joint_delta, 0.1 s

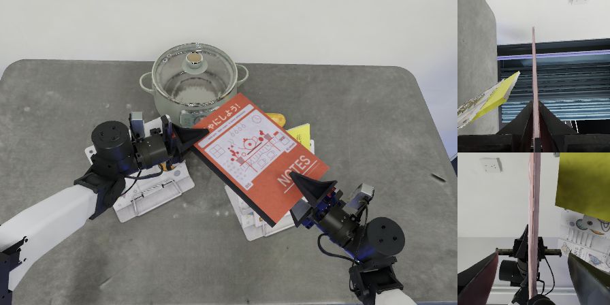R joints 10 58 18 45 -37 95, 293 -147 248, 69 72 6, 0 7 -100, 64. L joints -22 94 56 35 41 -82, 396 25 265, 46 -89 -6, -3 -8 100, 4. Camera -8 5 847, 53 -5 -85, 0 -100 5

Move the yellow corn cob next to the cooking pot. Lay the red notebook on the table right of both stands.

R513517510520518492501 L500502499511485503496
